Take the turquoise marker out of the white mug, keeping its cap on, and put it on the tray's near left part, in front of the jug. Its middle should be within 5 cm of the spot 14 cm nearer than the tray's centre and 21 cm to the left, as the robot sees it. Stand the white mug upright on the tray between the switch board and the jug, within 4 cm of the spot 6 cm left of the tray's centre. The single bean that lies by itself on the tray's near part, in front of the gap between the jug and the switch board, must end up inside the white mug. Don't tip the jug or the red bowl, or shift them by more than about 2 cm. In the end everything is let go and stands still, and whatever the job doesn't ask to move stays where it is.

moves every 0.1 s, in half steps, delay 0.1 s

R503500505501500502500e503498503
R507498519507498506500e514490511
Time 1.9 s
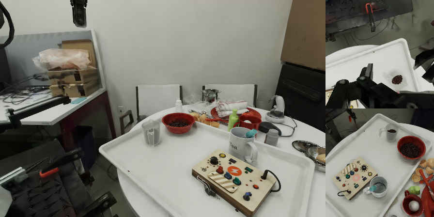C523 R451493356479598506456485588088e381411268

R515496542514498511500e533480524
R528494571524498518500e556468540
R546490595531498523500e581456560
R570492618537500527500e608450580
R597498634541502527500e631448602
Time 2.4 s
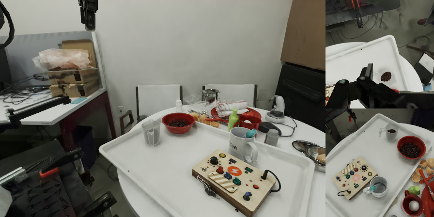C523 R455493367472594520458469585088e389408274

R627512642543508526500e650454620
R660530642544514524500e666464635
R692554634543520517500e678482647
R723582620540526510500e685502657
R671568584524518504500e640510621
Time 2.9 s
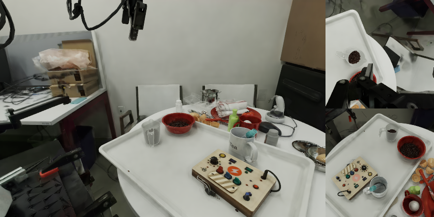C523 R481499389465579550473441576088e411403291

R685590566519522498500e640528621
R707610547517528490500e639546623
R741636525517536484500e646566631
R688612510511526486500e615558601
R692636491502524481500e615576606
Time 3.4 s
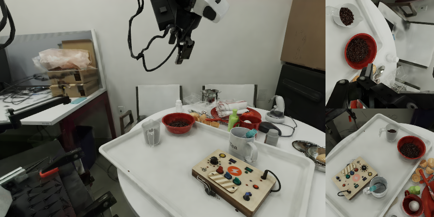C523 R516520394480574564485433573088e435408312

R696650476497526475500e611590607
R711668451492530468500e612608609
R660630459491520476500e585588584
R651636446486518474500e580598582
R645632437482516471500e572604575
